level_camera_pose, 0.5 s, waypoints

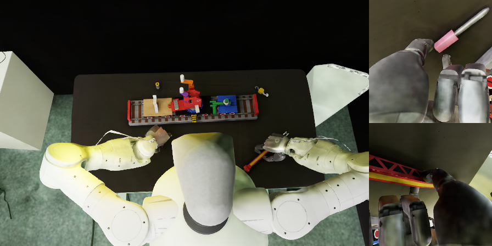R 339 1284 276, -28 94 -21, 59 -1 -81, 14, tips -28 -86 195, -26 -105 196, -15 -76 99, 4 -80 92, 22 -87 79. L -122 1274 335, -8 100 4, 46 0 89, 28, tips -34 86 194, -32 121 194, -12 79 97, 5 80 91, 24 86 80. Camera 1301, -1 95 32, 100 1 0
R585821319472594479559499419014t500500500i500500500m500500500r500500500l500500500 L470818334492600504546500589028t500500500i500500500m500500500r500500500l500500500

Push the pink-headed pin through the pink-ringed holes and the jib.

R585821319472594479559499419004 L467822336493600504546500589030i500499500
